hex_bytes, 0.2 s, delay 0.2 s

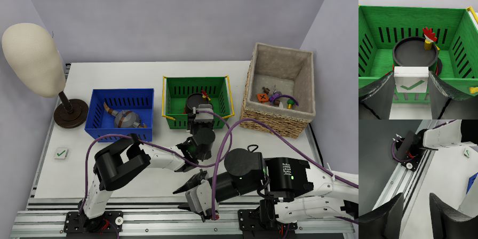R -2 623 157, -91 35 -23, -36 -39 85, 34. L 71 788 521, -1 2 100, 100 -2 1, 42. Camera 941, 0 85 53, 100 0 0

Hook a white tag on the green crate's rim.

800800800800800800A4F7F58037FE7F97E88155E5
